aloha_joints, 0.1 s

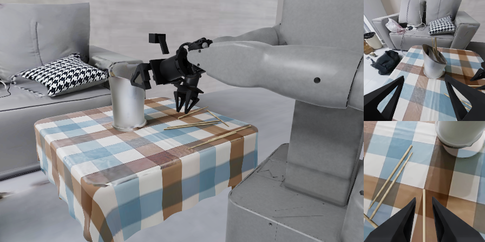R joints -36 -32 68 84 -6 -32 50, 501 23 31, -5 51 -86, 100 0 -6, 35. L joints -30 4 3 -125 3 27 -1, 450 259 188, 93 3 -37, 2 -100 -3, 89. Camera -115 792 329, 59 -74 -33, -78 -63 0
[-0.523, 0.068, 0.054, -2.181, 0.061, 0.466, -0.013, 0.99, -0.625, -0.554, 1.181, 1.473, -0.113, -0.558, 0.869, 0.39]

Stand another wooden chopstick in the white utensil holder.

[-0.523, 0.068, 0.054, -2.181, 0.061, 0.466, -0.013, 0.99, -0.619, -0.550, 1.183, 1.454, -0.114, -0.525, 0.868, 0.40]
